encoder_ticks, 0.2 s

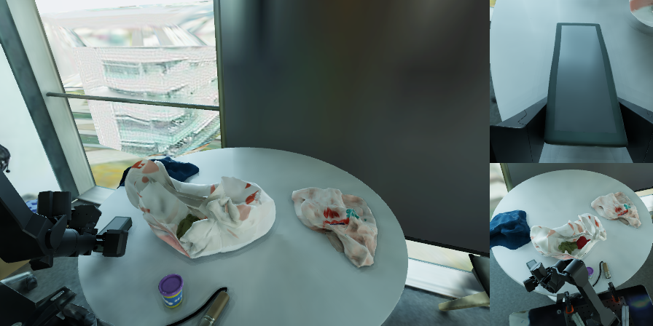R joints 39 127 47 35 13 13, 370 253 32, 68 26 -69, 36 -93 1, 48. Camera 89 -294 513, 81 37 -45, 42 -91 0
2496,3493,2582,2446,2198,2192,48

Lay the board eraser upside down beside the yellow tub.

2441,3359,2527,2280,2075,2076,36
